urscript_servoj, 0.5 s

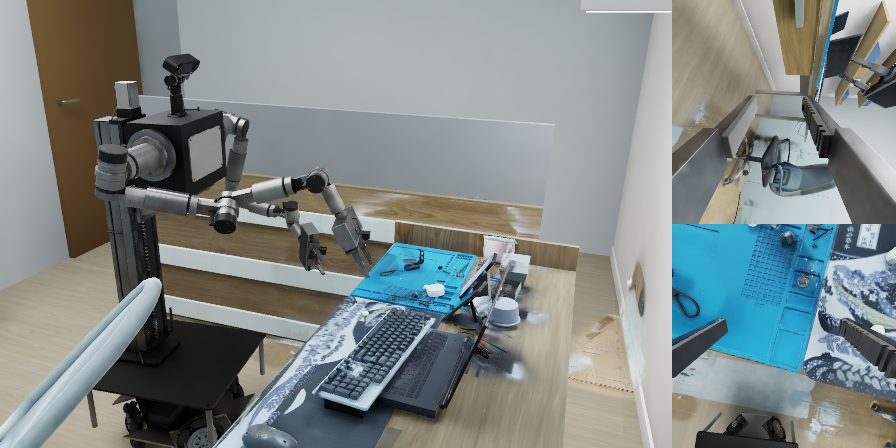R joints 166 -113 -67 -33 -30 79 1, 739 -125 89, 45 5 -89, 11 -99 0, 92. L joints -75 -89 102 -100 -74 39 -7, 522 134 -49, 62 -76 -21, 13 -16 98, 38. Torso joints 525. Base. Camera 1065 -1696 809, -25 91 -34, 97 26 0
servoj([2.8892, -1.9701, -1.1617, -0.5815, -0.5207, 1.3770, 0.0149]) # right
rq_move(0) # right
servoj([-1.3061, -1.5616, 1.7868, -1.7472, -1.2912, 0.6741, -0.1279]) # left
rq_move(150) # left
set_torso([0.525])
set_base([0.000, 0.000, 0.0000])

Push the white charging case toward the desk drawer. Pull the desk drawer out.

rq_move(151) # left
set_base([0.023, -0.009, 0.0148])
